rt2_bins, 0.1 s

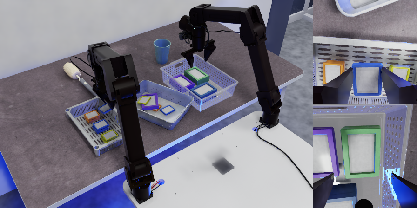R 385 -252 103, -1 -7 -100, -3 -100 7, 80. L 358 220 99, -1 -8 -100, -100 -10 2, 38. Camera -592 658 955, 63 -44 -64, -57 -82 0

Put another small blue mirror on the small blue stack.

0 128 128 128 128 128 128 29 128 134 127 130 128 124 177
